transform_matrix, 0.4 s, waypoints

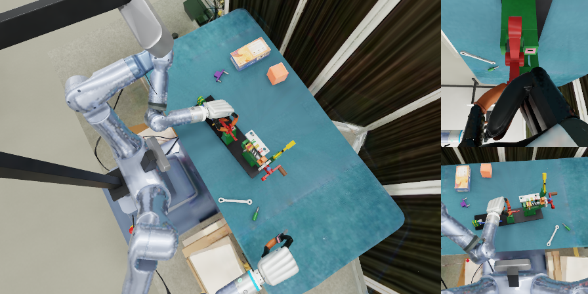R 306 -428 276, 45 69 -56, 83 -10 54, 17, tips -34 96 111, -58 112 138, -43 77 79, -57 76 66, -73 78 56. L 373 10 191, 10 -76 -65, 99 13 0, 20, tips 12 96 117, 35 119 140, 30 83 80, 44 81 69, 59 84 56. Camera 197 -224 1051, 12 20 -97, 87 -50 0
right matrix: -0.316 0.834 0.453 0.306 0.715 -0.105 0.692 -0.428 0.624 0.542 -0.563 0.276; gripper: 0.017; thumb: -0.034 0.096 0.111; index: -0.058 0.112 0.138; middle: -0.043 0.077 0.079; ring: -0.057 0.076 0.066; little: -0.073 0.078 0.056
left matrix: -0.086 0.991 0.098 0.373 0.642 0.130 -0.755 0.010 -0.762 -0.002 -0.648 0.191; gripper: 0.020; thumb: 0.012 0.096 0.117; index: 0.035 0.119 0.140; middle: 0.030 0.083 0.080; ring: 0.044 0.081 0.069; little: 0.059 0.084 0.056

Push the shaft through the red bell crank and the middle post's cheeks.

right matrix: -0.316 0.834 0.453 0.306 0.714 -0.105 0.692 -0.428 0.624 0.542 -0.562 0.276; gripper: 0.000; thumb: -0.035 0.096 0.111; index: -0.058 0.111 0.138
left matrix: -0.087 0.992 0.096 0.372 0.642 0.130 -0.755 0.009 -0.762 -0.004 -0.648 0.184; gripper: 0.000; thumb: 0.012 0.095 0.117
